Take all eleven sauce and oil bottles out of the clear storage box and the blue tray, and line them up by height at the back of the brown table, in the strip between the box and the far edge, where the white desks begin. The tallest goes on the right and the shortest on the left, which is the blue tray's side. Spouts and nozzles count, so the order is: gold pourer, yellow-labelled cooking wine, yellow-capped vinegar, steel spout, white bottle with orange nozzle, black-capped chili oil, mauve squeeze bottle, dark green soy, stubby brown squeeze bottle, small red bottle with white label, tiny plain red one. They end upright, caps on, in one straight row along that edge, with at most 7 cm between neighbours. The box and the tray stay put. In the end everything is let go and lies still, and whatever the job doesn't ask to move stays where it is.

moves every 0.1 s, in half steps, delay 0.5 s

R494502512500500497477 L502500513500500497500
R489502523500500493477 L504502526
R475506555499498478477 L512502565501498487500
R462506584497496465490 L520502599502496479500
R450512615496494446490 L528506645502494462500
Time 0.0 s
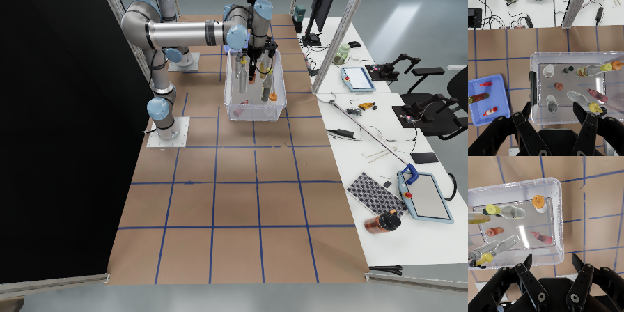C560 R522666469493600501488500401087 L535654579516599494494495400088

R440516636496492429500 L536508681503492449500
R436518644496492419500 L540514707503492436500
R435520645496490412500 L542518723506490429500
R435522640496490409500 L543528725505490432500
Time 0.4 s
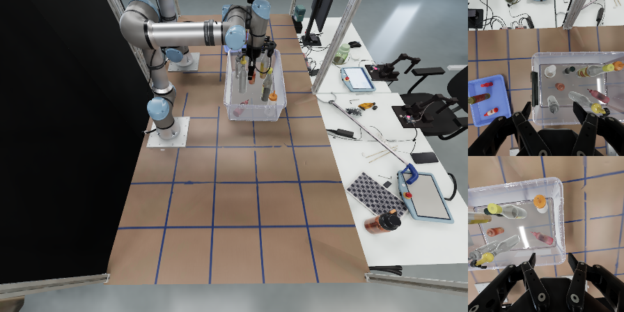C560 R521666472496600501488500401069 L535655582518598495494496400088

R436524634496490409500 L544538719506492437500
R437528629497492414500 L543544681505494452500
R437530624498492415500 L543548642503496466500
R437536622497492421500 L535542593503498480500
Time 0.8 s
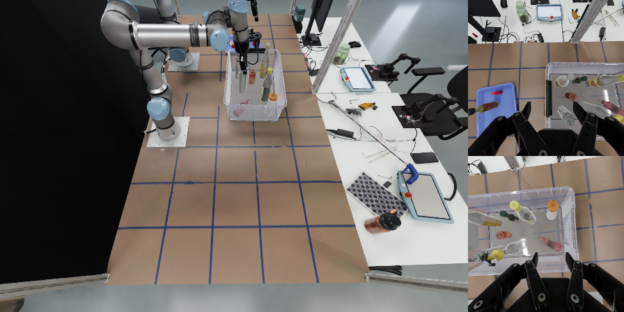C560 R515669487522598498491500400064 L540656602536593496497497400088

R439542620498492425500 L530536555502498489500
R444552621498494432500 L519524530
R450560622499494437500 L513516515
R467558602499496454500 L506508508
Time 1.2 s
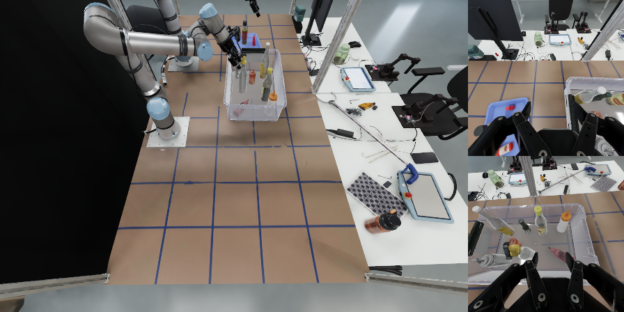C560 R509672504556583498496500400064 L546661627559581499500499400088

R483556583499498468500 L503504505
R497544554500498483500
R506532533501500492500
R508518519
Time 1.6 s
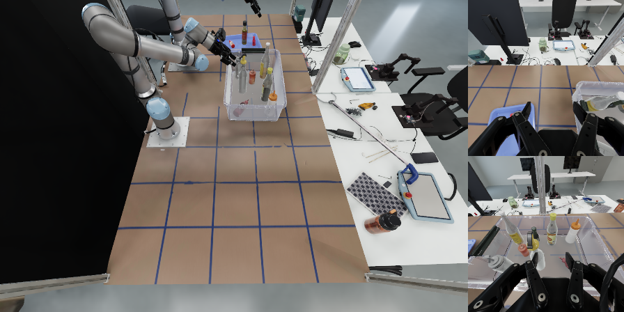C560 R502677519579561499499500400064 L549665635564577500501500400088

R507510510
R505504506
R502500503
hold
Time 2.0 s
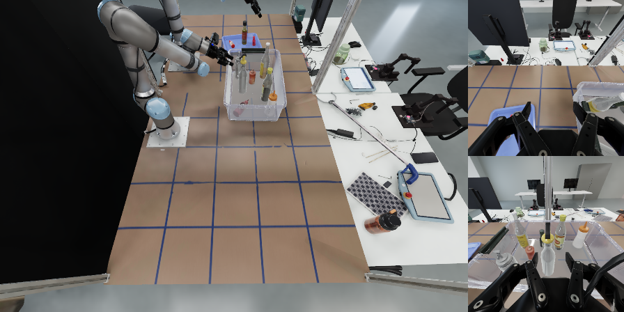C560 R500685530588548500501499400064 L550666636564577500501500400088

hold
hold
R510502500
R520506500
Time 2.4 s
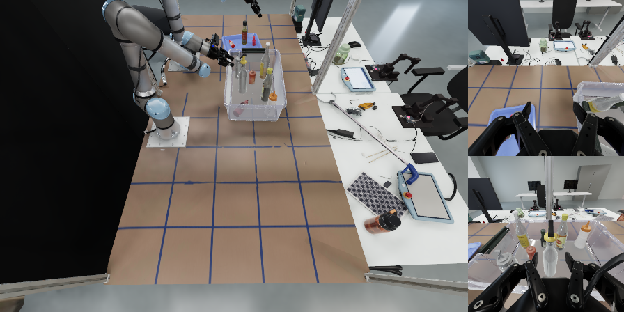C560 R501686531588547500501500400064 L550666636564577501501500400088

R543518499
R566530497
R582538498
R589544497
R582542498
R575540498
R558532498
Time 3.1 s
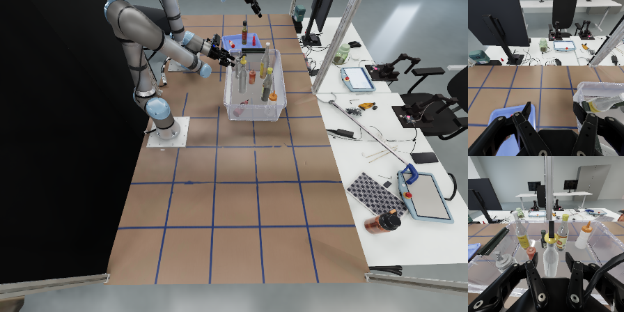C560 R503687531588547500500500400064 L550666636564577501501500400088

R543524499
R529516499
R517510500
R509506499
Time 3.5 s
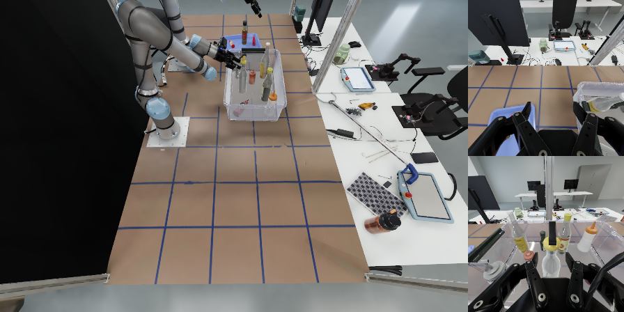C560 R513691531588547500500500400064 L550666636564577501501500400088

R506504498
hold
hold
hold
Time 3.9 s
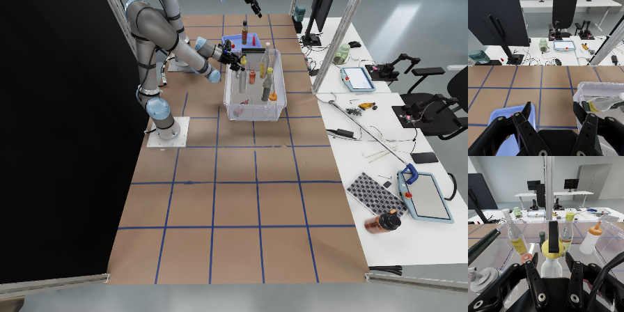C560 R518694531588547500500500400064 L550666636564577501501500400088

hold
hold
hold
R498498501500500500460
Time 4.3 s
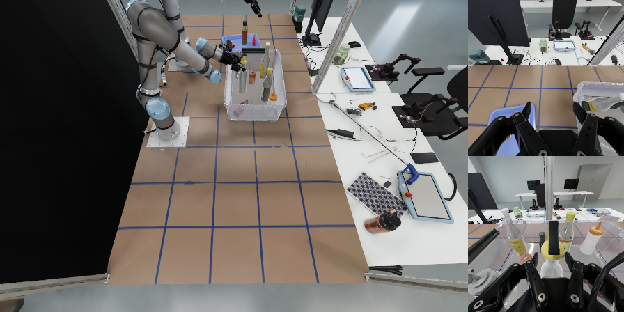C560 R519695531588547500500500400064 L550666636564577501501500400088

R498498501500500500460
R497498500500500500460
hold
R497498500500500500460
R497498500499500498465
R498498501499500498473
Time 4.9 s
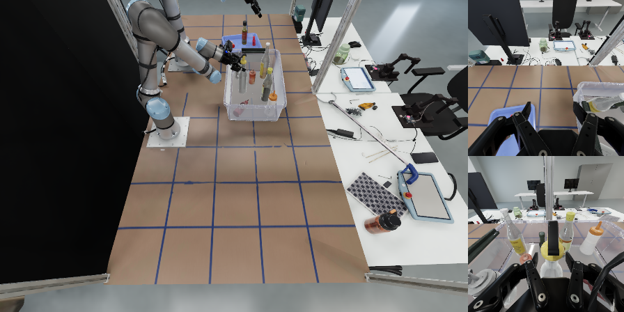C560 R519695531588547500500500400064 L550666636564577501501500400088

R498498501499500498473
R500498500500500500473
hold
hold
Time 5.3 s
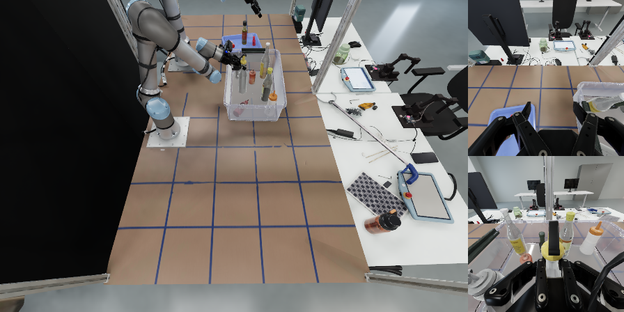C560 R519695531588547500500500400027 L550666636564577501501500400088

hold
hold
hold
hold
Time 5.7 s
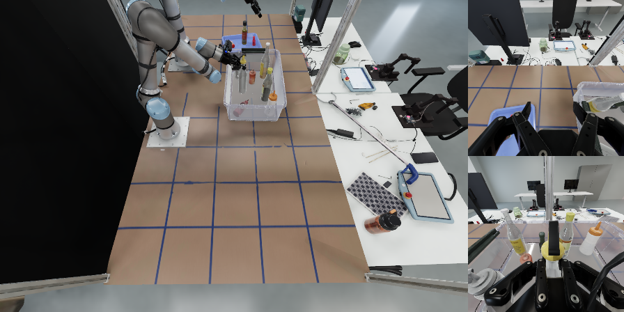C560 R519695531588547500500499400027 L550666636564577501501500400088

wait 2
R500484500
R500470500
R503430490
R506394484
R515354452
R522326425
R533324385
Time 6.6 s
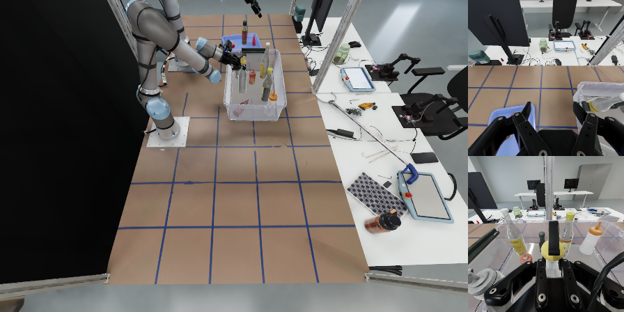C560 R519694531588547500500500400027 L550666636564577501501500400088

R543328354
R551352323
R558372303
R564398287
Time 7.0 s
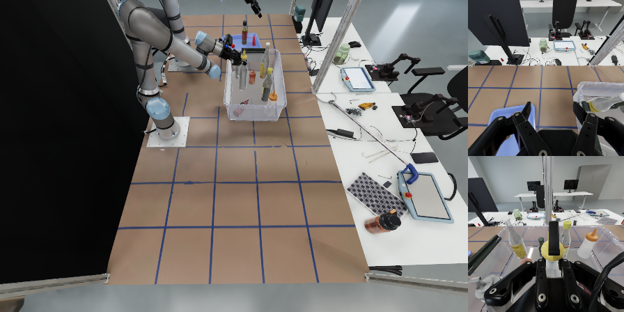C560 R520683528588547500500500400027 L550666636564577501501500400088

R568418279
R581432277
R592440279
R611448287
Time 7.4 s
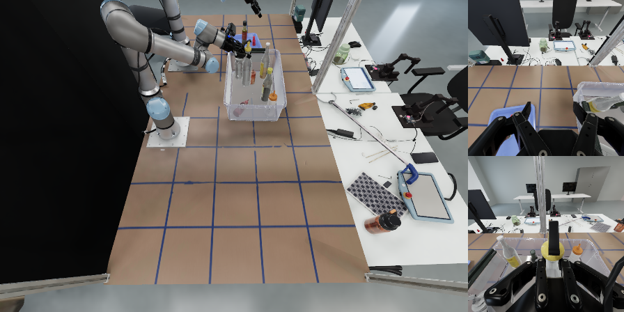C560 R525663512588547500500500400027 L550666636564577501501500400088

R628448295
R652454310
R671462323
R691468344
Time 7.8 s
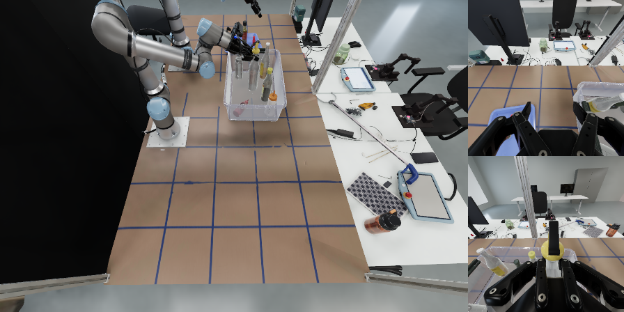C560 R534652486588547500500500400027 L550666636564577501501500400088

R706474362
R721484383
R730492399
R735514415
